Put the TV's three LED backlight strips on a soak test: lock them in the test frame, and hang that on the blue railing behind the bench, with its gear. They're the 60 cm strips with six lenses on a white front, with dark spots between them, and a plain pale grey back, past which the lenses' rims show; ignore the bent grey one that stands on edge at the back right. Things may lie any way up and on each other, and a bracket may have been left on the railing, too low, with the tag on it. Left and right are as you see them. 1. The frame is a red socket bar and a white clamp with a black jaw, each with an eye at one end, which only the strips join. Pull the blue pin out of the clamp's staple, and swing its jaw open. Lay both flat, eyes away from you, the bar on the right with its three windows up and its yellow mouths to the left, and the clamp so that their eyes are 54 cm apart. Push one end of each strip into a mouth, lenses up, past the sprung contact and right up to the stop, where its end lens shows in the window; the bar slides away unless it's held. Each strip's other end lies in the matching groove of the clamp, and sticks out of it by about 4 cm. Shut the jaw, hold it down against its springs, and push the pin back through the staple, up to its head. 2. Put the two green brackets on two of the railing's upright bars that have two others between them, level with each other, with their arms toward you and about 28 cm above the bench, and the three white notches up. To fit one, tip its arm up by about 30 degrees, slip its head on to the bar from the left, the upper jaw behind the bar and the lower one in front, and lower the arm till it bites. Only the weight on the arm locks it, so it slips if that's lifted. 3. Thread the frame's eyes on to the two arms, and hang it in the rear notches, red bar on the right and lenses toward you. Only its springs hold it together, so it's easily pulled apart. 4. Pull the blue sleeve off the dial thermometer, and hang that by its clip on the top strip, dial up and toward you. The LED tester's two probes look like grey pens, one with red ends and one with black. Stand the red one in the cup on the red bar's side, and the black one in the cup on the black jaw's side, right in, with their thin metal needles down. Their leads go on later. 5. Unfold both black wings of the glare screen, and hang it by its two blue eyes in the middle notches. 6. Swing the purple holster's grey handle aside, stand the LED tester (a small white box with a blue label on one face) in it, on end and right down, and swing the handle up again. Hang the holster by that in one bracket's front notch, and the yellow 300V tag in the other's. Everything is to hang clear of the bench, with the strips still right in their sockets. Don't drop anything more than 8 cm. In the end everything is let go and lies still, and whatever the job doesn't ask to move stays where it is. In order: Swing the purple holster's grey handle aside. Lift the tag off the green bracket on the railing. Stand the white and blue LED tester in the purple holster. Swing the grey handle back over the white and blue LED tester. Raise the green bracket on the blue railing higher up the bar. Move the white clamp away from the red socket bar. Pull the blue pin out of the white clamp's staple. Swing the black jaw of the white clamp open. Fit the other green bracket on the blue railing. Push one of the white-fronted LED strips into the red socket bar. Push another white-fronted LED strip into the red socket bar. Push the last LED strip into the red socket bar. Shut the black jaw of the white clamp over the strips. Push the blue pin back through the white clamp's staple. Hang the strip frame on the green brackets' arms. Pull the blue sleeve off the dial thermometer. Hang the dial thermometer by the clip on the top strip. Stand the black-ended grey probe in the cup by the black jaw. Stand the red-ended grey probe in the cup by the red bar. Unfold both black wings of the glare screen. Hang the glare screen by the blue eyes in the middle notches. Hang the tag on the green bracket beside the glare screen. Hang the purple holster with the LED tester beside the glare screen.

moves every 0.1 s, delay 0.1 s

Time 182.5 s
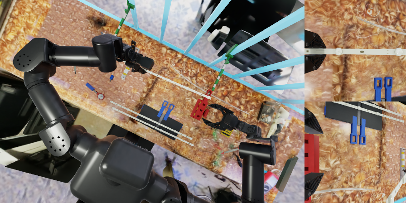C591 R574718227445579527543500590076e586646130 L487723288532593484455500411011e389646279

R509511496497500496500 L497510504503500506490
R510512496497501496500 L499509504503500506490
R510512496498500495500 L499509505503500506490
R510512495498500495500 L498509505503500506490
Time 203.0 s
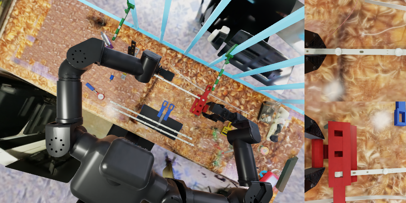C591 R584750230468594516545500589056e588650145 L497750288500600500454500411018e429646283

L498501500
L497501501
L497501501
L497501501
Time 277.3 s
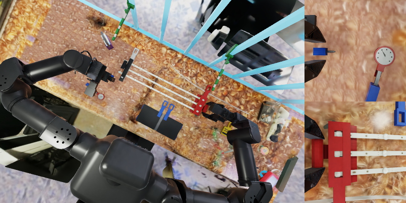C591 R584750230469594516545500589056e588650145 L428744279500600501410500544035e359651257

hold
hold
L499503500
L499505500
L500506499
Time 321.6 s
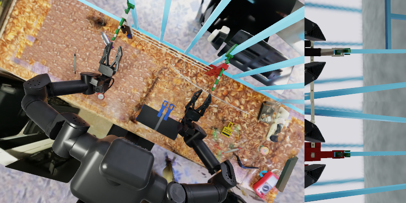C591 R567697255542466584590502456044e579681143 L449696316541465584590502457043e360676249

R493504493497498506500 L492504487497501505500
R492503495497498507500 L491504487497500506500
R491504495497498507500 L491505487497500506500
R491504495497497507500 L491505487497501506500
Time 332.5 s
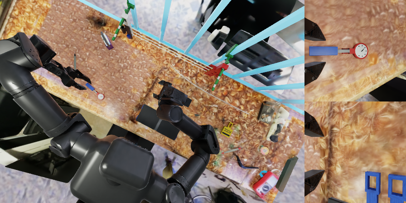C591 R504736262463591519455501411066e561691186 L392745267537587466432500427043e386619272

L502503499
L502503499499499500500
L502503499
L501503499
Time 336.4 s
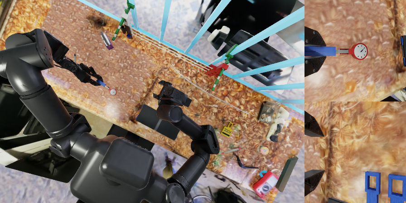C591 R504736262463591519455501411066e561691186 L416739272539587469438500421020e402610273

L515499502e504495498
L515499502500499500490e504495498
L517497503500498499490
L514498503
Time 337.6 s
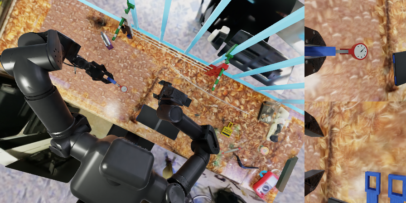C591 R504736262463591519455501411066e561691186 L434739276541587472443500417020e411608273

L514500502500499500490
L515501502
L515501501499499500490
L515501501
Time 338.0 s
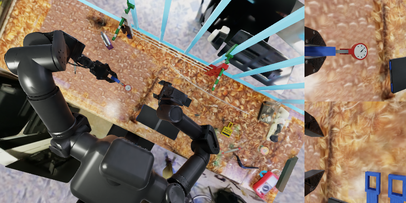C591 R504736262463591519455501411066e561691186 L439739277541587473445500417020e413608274

L514501501500499500490e502498499
L515501501e501498499
L517499502500498499490
L515499503
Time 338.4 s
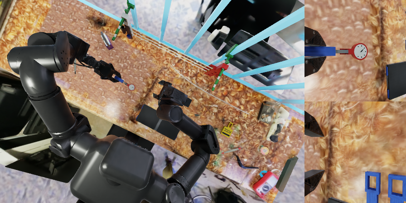C591 R504736262463591519455501411066e561691186 L444740278541587473447499416020e415607274

L514500501
L515502501500499500490
L515502501
L515501501e498500500
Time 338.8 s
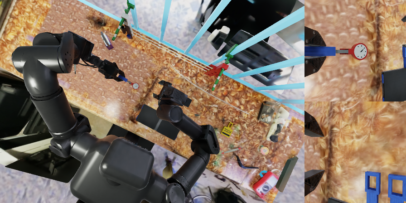C591 R504736262463591519455501411066e561691186 L450740279542587474448500414020e418607274

L515501501500499500490e496500500
L518500502
L516500502500499499490
L514501501
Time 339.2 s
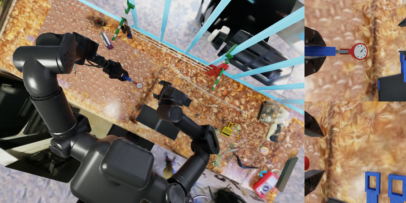C591 R504736262463591519455501411066e561691186 L456741280542587475450500414020e419608274

L514502502500499500490
L515502502e498502501
L515502501500499499490e496502502
L517500502
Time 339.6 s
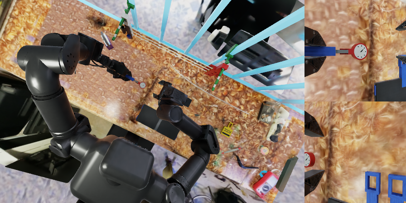C591 R504736262463591519455501411066e561691186 L462742280543587475451499413020e421608274

L516502502500499499490
L516503502
L515502501500499500490
L514502501e497502502
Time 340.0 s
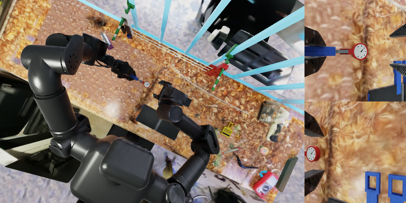C591 R504736262463591519455501411066e561691186 L468743281544587476453500412020e421610275

L508501500e492502502
L510500499
L510501500
L511502500500499500490
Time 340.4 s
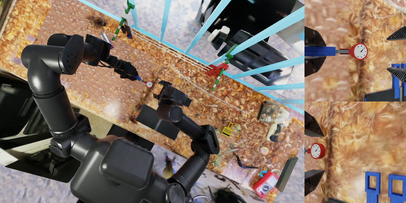C591 R504736262463591519455501411066e561691186 L472744281544587476453499412020e421610275

L509502500
L509502499e498503502
L508502500e496504502
L508500500
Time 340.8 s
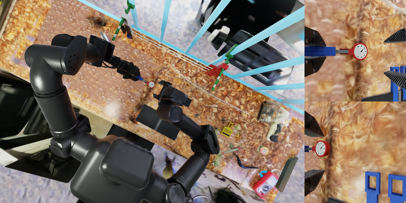C591 R504736262463591519455501411066e561691186 L475745280543587477454499411020e423611275

L507501500
L506501500
L506501500
L505501501
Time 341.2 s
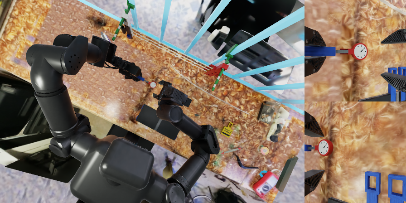C591 R504736262463591519455501411066e561691186 L477745280544587476454499411020e423612276

L505501501e496503502
L505501501500499499490e495503502
L505499501
L504500501
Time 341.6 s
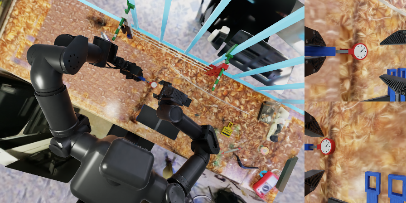C591 R504736262463591519455501411066e561691186 L478746280544587477454499411020e422613276

L505499501
L504500500
L504500501
L504500501
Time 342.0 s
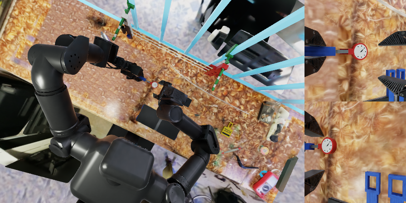C591 R504736262463591519455501411066e561691186 L479746280544587477455499411020e423613276

L504500501
L503500501
L503500501
L504500501
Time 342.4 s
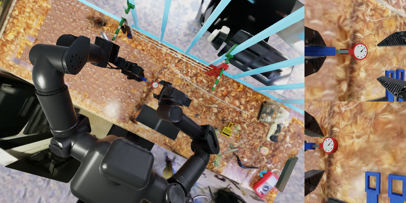C591 R504736262463591519455501411066e561691186 L480746280544587477455499411020e423614276

L504500501e495501501
L503500501e495501501
L503499501
hold
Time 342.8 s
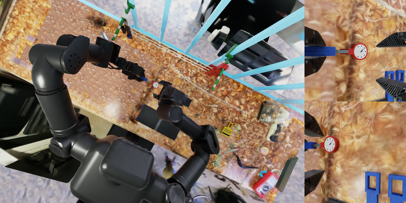C591 R504736262463591519455501411066e561691186 L481747280544587477455499411020e423614277

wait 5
R500504504500500501500
R501508508
R500510509
R499510508
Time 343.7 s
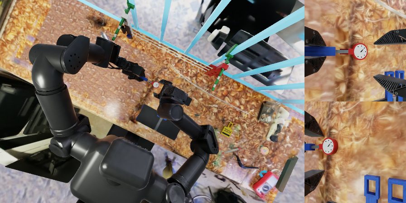C591 R504738264462591519455500411066e560692186 L481747280544587477455499411020e423614277

R499509507500500501500
R500508507
R500506506
R498505504
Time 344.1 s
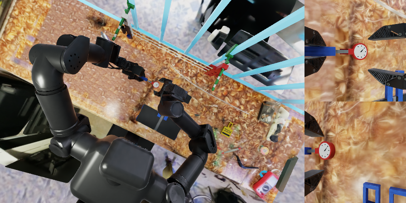C591 R505741267462590520455500411066e559693186 L481747280544587477455499411020e423614277

R496506503
R496506502
R496506502
R496505502
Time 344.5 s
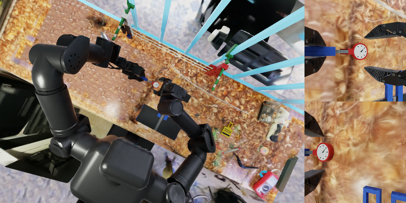C591 R504744268462590520454500411066e558694186 L481747280544587477455499411020e423614277

R496505501
R497505501500500501500
R497504501
R498503501
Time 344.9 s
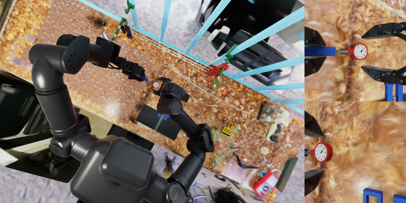C591 R503746268461590520454500411066e557695186 L481747280544587477455499411020e423614277

R497502502
R498503501
R497502501
R498502501
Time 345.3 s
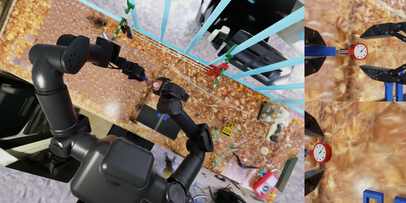C591 R503747269461590520454500411066e556696186 L481747280544587477455499411020e423614277

R498502501
R498502501
R497502501
R497502501
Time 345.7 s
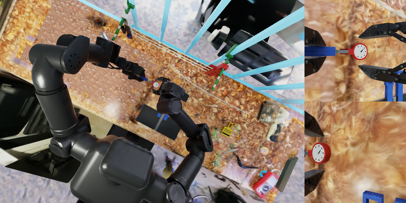C591 R503748269461590520454500411066e556696186 L481747280544587477455499411020e423614277

R497502501
R498503501
R498503501
R498503500
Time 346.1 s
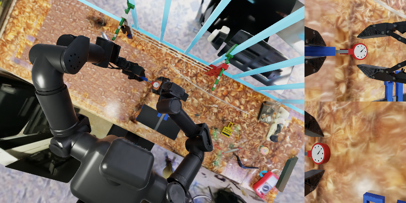C591 R502749270461590520454500411066e555696186 L481747280544587477455499411020e423614277

R497501500
R498500500
hold
Re496503499
Re496503499
R497501500
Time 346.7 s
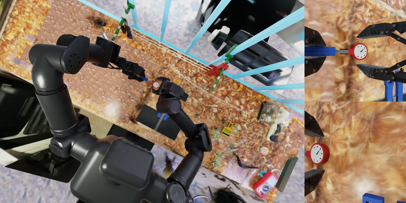C591 R502749270461590520454500411066e554697186 L481747280544587477455499411020e423614277

hold
hold
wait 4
R500499500500500500460
R500499500500500500460
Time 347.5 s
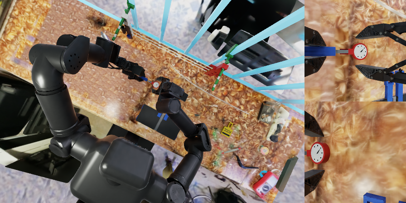C591 R502749270461590520454499411062e554697186 L481747280544587477455499411020e423614277

R500500500500500500460
R500500500500500500460
R500499500500500500460
R500499500500500500460
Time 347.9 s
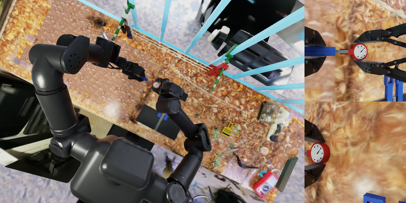C591 R502749270461590520454500411044e554697186 L481747280544587477455499411020e422614277

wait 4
R503500499 L497500501
R505500498 L495500503
R506500497 L493500504
R506501497 L492501504
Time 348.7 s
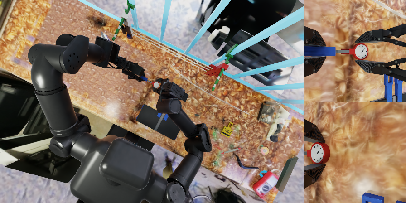C591 R502749269461590520454500411044e554697185 L481746280545586477455499411020e422614277

R506501497 L493501503
R505501497 L493501503
R504501498 L494501503
R504501498 L495501502
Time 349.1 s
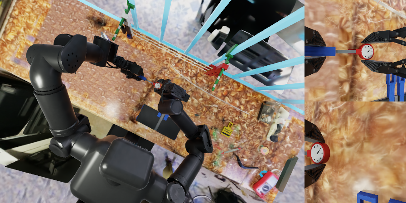C591 R505749268461590520454500411044e556697184 L479747281545586477455499411020e420614277

R503500498 L496500502
R503500498 L496500502
R502500498 L496500502
R502500498 L496501501
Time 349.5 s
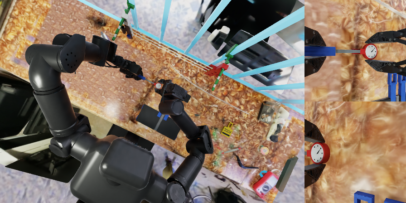C591 R506749268461590520454500411044e556697183 L478746282545586477455499411020e420614277

R502501498 L496501501
R502501499 L496501502
R502500499 L496500502
R502500498 L496500501
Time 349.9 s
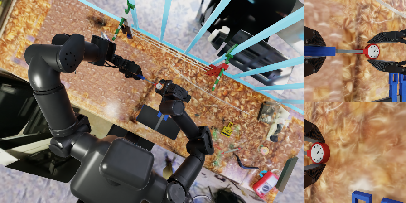C591 R506749267461590520454500411044e557697183 L477746282545586477455499411020e419614277

R503500498 L496500501
R502501498 L497500501
R502501498 L497500501
R502501498 L497500502
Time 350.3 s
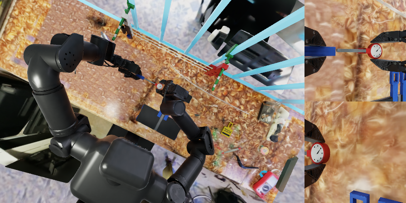C591 R508749267461590520454500411044e558697182 L476746283545586477455499411020e419614277

R501500498 L497500502
L498500501
hold
hold
